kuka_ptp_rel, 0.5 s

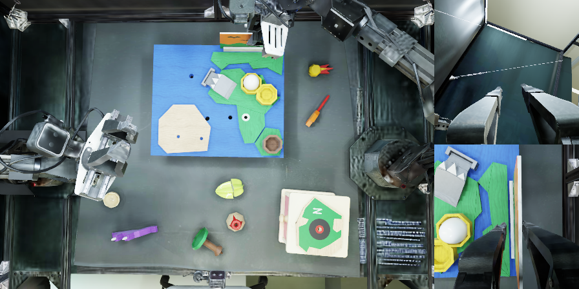R joints -46 13 -2 24 61 -53, 296 -78 169, -1 47 -89, 100 -1 -2, 15. L joints -5 -13 51 -16 -96 -18, 39 123 445, 24 -53 81, -90 18 39, 19. Camera 6 -14 861, 5 2 -100, 0 -100 -2

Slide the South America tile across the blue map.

R: PTP_REL {A1 -0.91, A2 -1.86, A3 -2.88, A4 -0.30, A5 4.70, A6 0.83}
R: GRIP(15.4)
L: GRIP(19.9)
